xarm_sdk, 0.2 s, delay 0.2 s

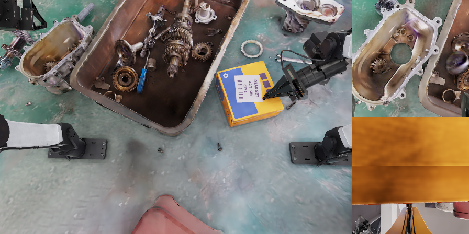R 160 -223 93, -30 83 -48, -94 -33 0, 5. L 270 441 295, 43 -1 -90, -1 -100 0, 98. Camera -114 6 705, 31 8 -95, 3 -100 -8
right.set_servo_cartesian([160.1, -222.7, 93.3, 179.4, 61.5, -71.0])
right.set_gripper_position(40)
left.set_servo_cartesian([270.4, 441.2, 294.8, 179.8, -25.6, -0.7])
left.set_gripper_position(850)

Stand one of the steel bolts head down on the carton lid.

right.set_servo_cartesian([160.1, -223.8, 88.0, 177.8, 61.3, -72.0])
right.set_gripper_position(0)
left.set_servo_cartesian([270.4, 441.2, 294.9, 179.8, -25.6, -0.7])
